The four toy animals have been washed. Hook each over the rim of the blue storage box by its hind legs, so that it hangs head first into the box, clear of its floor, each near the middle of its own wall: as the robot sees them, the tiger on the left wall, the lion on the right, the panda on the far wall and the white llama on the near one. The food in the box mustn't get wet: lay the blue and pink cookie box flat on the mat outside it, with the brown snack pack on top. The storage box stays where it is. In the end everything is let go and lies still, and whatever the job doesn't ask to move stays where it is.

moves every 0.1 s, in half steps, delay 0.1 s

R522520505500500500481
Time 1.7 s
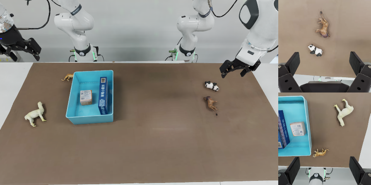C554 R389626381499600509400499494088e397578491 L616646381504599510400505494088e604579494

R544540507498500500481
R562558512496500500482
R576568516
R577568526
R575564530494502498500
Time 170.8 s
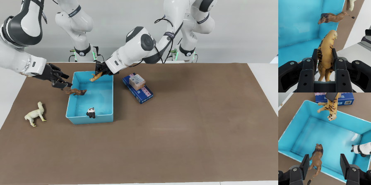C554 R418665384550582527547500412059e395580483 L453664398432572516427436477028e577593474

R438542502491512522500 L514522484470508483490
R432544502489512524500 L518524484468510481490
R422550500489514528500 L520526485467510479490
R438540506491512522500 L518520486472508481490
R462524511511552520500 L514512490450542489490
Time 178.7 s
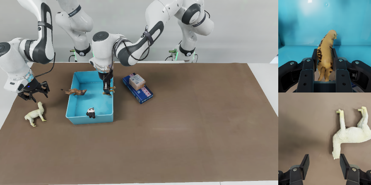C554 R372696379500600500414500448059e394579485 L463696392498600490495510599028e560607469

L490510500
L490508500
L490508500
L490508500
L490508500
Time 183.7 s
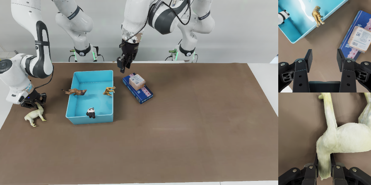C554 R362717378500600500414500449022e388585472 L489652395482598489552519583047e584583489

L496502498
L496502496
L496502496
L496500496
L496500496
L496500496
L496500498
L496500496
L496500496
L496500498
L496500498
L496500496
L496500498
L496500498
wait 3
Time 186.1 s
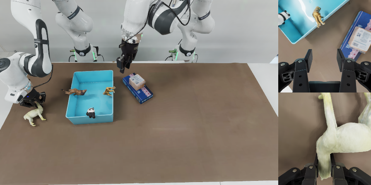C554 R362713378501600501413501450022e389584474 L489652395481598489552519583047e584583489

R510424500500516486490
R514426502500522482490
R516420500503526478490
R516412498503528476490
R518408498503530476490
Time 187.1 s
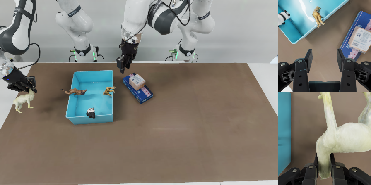C554 R369678380522597505405522479022e391579485 L489652395481598489552519583047e584583489

R552428497507530476490
R560434498507530476490
R574452500509530476490
R586466500509528476490
R596476500511528476490
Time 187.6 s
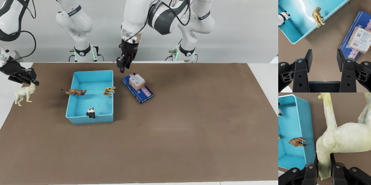C554 R380665381535593506406535499022e392578488 L488652395481598489552519583047e584583489

R570488498526562485490
R542498497542598493490
R518504496552618499490 L488492512490512504523
R508504496538592499490 L488492512490512504523
R506504496540596499490 L475486523482522508522
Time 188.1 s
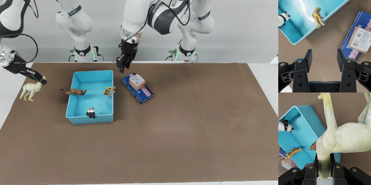C554 R389662381541591507420533550022e393578489 L488652395481598489554520582054e584583490

R506506496548610499490 L471480533476528509509
R504506496554622501490 L467476541470534511500
R504506498540594499490 L483482538476526509500
R502506498542598499490 L485482542476526507500
R502506498548612501490 L483480542472530509500
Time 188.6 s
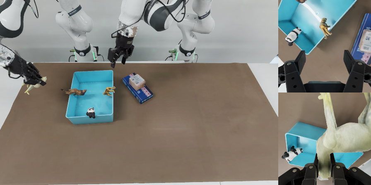C554 R390662381541591507470506595022e393578489 L479649399473594480566533568070e585582494

R532506501542594493490 L479480541472530509500
R564506506530568485490 L479482541472528507500
R588506510520544481490 L483482540474524507500
R600506513517534478490 L483482538474524507500
R604506515515530478490 L485484536472524505500
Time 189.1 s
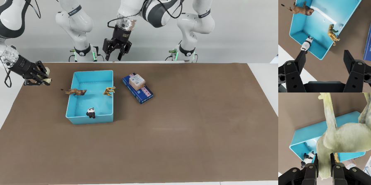C554 R398662382548587508517482597022e394578490 L473645405465589472575545548070e587580501

R602504515515528478490 L485484534472524505500
R600504514515528478490 L483486534472522503500
R598506512515528478490 L483488532470522503500
R598506510515528478490 L481488530470522503500
R598506508516528480490 L482502518470520501500
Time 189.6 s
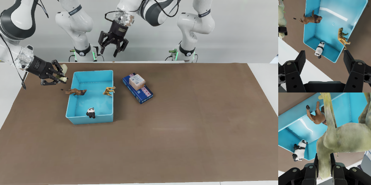C554 R418661385560579510528467590022e396577492 L466643411457583465580553528070e587579505

R596508506516530480490 L482514506472516499500
R596508506516530480490 L478524497474514499500
R596508506516528480490 L484520496480510499500
R594508506518528480490 L488516496488506502500
R588506504516526482490 L494508496492502502500
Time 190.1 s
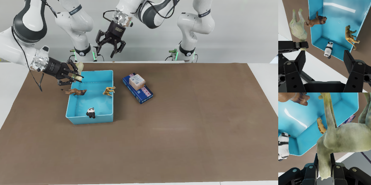C554 R437661387571570512535451580022e398577493 L462645412453578459582556513070e587579505

R564506502512522486490 L498502498494500502500
R552506499510520488490 L500500498494500502500
R544506497508520490490
R542506497508518490490
R538506497506516492490
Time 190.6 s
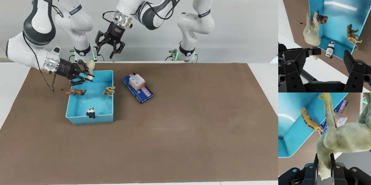C554 R450661389577563513537440571022e400577493 L461645411452577458582556510070e587579504

R532506495504516492490
R526506493504514494490
R522506493502514494490 L504498498
R520506493502514494490 L504498498
R520506493502514494490 L504498498
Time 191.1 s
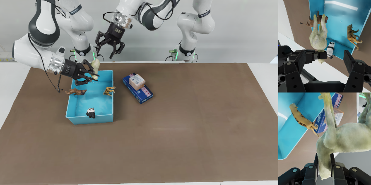C554 R455661390579560513538435566022e400577493 L461646411452577457582557511070e587579504

R520508493502514494490 L504498500
R514508492500512496490
R508508490500510496490
R504506490498510498490
R502506488498510498490
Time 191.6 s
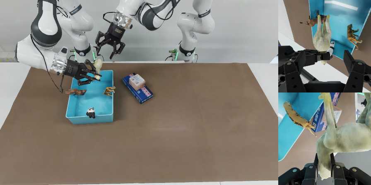C554 R458661390580558513538433564022e400577493 L461646411452577457582557511070e587579504

R502506488498510498490
R502506488498510498490
R502506494498508498490
R500504498
hold
hold
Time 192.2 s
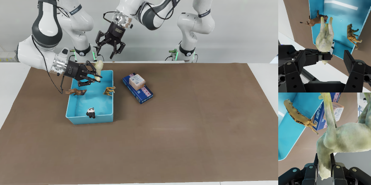C554 R458662389581557509540433563022e401577493 L461646411452577457582557511070e587579504

hold
hold
hold
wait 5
L482522490496500502500
L465544477494500502500
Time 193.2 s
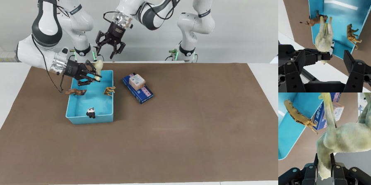C554 R458661389581557508540434563022e401577494 L461646411453577457582557511070e587579504

L463546477494500502500
L453554473
L449554469500504504500
L449546465
L449538463
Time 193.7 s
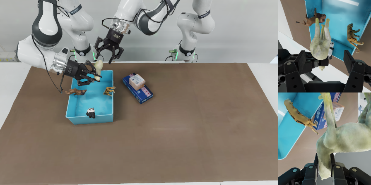C554 R458661389581557508540434563022e401577494 L458654409453575453582557509070e584580499

L455530467
L457522471
L463514479
L468508485
L472504487500502502488
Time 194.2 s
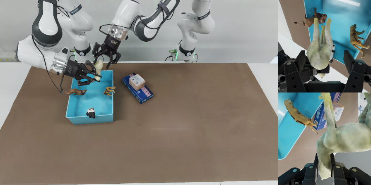C554 R458661389581557508540434563022e401577494 L455658406453575454582557509070e582583493

L474502489500502502488
L476504489500502502489
L476504489
L478506489
L482506492
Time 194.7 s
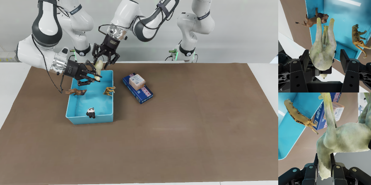C554 R458662389581557509540434563022e401577494 L454658405452575454581558509058e581583492

L488504494
L496500498
hold
L504496502
L506496502498498500460
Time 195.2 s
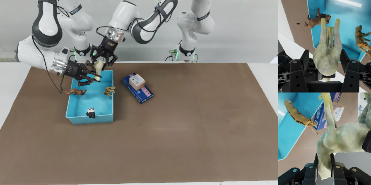C554 R458662389582557509540434563022e401577494 L451659404451575455581558508058e579585489

L506496504498498500460
L506498504500498500460
L506496504500500500460
L506498504500500500460
L506498504500500500460
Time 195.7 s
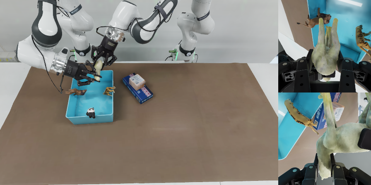C554 R458662389582557509540434563022e401577494 L451659404451574454581558508043e579585489

L506498504
L506498504
L506498504
L506498502
L506498502
L504498502
R498500498500500500517
R496502496500502502517
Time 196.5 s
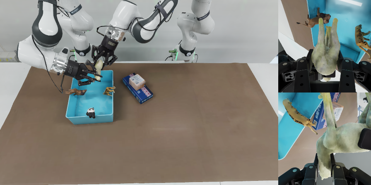C554 R459661389582557509539433563022e401577494 L452659404452574454581558508043e579584490

R496502496500502502517
R496502496500502502509
R496502496
R496502498 L500504498
L500504498
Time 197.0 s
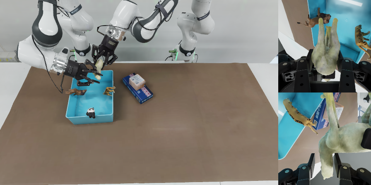C554 R458661389582557509540434563039e401577494 L452658404451574454581558509043e580584490

L498504498
hold
L496502500
L496502500
L496502500
L496502500
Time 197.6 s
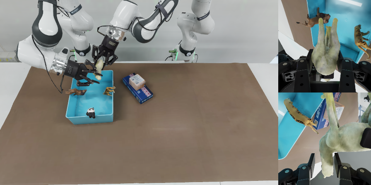C554 R458661389582557508540434563039e401577494 L452659404452574454581558509043e580584490

R474484499
R450466497
R434454496
R442458503
R448460507
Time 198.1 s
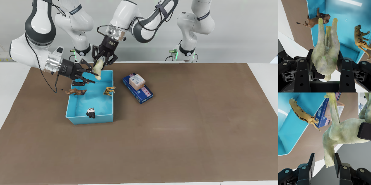C554 R452658386582556507540433563039e400577494 L452659404451574454581558508043e580584490

R458466511
R462468513502494504500
R464472515502494502500
R468476513
R474480513 L498498498
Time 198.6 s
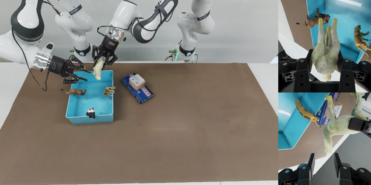C554 R446653385582556507540433563039e399577494 L452659404452574454581558508043e580584490

R476484513 L498498498
R480486513502496504500
R478486513502496504500
R478486513
R484488516
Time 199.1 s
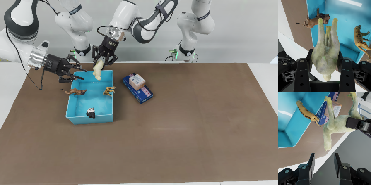C554 R442650385583556507540433563039e398577494 L452659404451574454581558508043e580584490

R488492516
R492494516
R494496516502496504500
R494496516
R494494514
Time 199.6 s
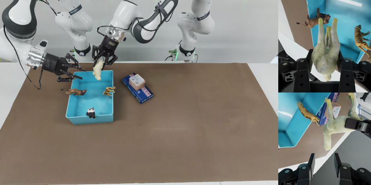C554 R440649385582556508540433563039e398577494 L452659404451574454581558508043e580584490

R496494510
R498496506
hold
hold
R502504502
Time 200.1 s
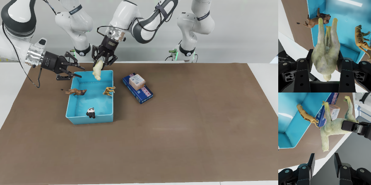C554 R440648387581557509540433563039e398577495 L452659404451574454581558508043e580584490

R502504502
R502504502
R502504502
R502504502
R502504502
R502504502
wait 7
R470502493504506506500 L492508510500502490490
R440504491508512514500 L482516520501504480490
R414504488511516520500 L471524527501506470490
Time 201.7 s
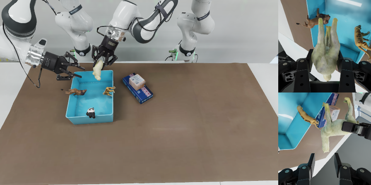C554 R438649387581558509541433562039e398577496 L452660405453575454582557508043e579584490

R426498486510514518500 L471518523501504476490
R422494484510516518500 L468520519499506476490
R418494482511518520500 L470524515497506472490
R406498482513520522500 L470530515497508468490
R424496482510516518500 L472522509497506474490
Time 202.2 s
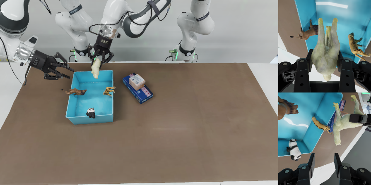C554 R424651386574567506555435552039e397576496 L448664411464583458591542506043e575587488

R422496482510518518500 L468522511499506476490
R416498482512520518500 L470522509499508472490
R408500480511522520500 L470524511499508470490
R422498480510518516500 L472518507497506476490
R430500480508516516500 L472516503497506478490
